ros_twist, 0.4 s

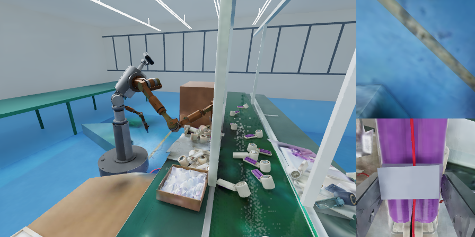R 663 -731 50, 11 1 -99, -46 -88 -6, 36. L 383 466 -339, 22 0 -98, 3 -100 0, 84. Base. Head -52 62. Camera -56 -1624 614, 39 86 -34, 91 -41 0

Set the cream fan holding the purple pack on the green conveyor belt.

right_twist: {linear: {x: 0.001, y: 0.000, z: -0.010}, angular: {x: 0.00, y: 0.00, z: 0.00}}
right_gripper: {position: 0.000}
left_twist: {linear: {x: 0.000, y: 0.000, z: 0.000}, angular: {x: 0.00, y: 0.00, z: 0.00}}
left_gripper: {position: 0.084}
cmd_vel: {linear: {x: 0.000, y: 0.000}, angular: {z: 0.000}}
head: {pan: 0.00, tilt: 0.00}
